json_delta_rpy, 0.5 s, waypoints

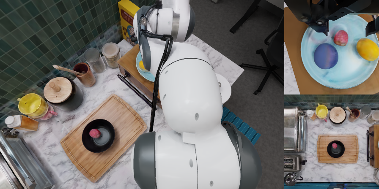R 474 -477 236, 0 0 -100, 34 94 0, 82. Camera 226 -72 943, 25 -25 -93, -72 -69 0

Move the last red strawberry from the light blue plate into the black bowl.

{"arm": {"position": {"x": -1.1, "y": -0.1, "z": -73.6}, "rotation": {"roll": 0.0, "pitch": 0.0, "yaw": -0.1}, "grip": 0.82}}
